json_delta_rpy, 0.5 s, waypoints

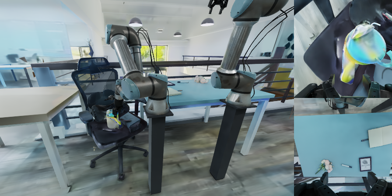R 349 -262 664, 29 -3 -96, 2 100 -3, 87. L 294 586 -149, 14 16 -98, 88 -47 5, 66. Camera -661 506 350, 92 -18 -34, -19 -98 0

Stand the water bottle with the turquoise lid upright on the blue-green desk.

{"right": {"position": {"x": 0.2, "y": -0.1, "z": -0.1}, "grip": 1.00}, "left": {"position": {"x": 14.5, "y": 15.6, "z": -92.8}, "rotation": {"roll": -1.0, "pitch": -1.2, "yaw": -1.7}, "grip": 0.74}}
